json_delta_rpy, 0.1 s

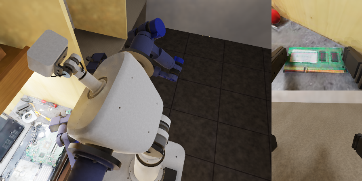R 444 -441 65, 93 -2 -37, -1 -100 2, 82. L 400 -78 17, 46 -70 -54, -84 -55 0, 61. Camera -162 294 1058, 17 -53 -83, -95 -30 0

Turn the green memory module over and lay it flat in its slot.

{"left": {"position": {"x": -0.2, "y": 0.4, "z": 7.4}, "grip": 0.66}}
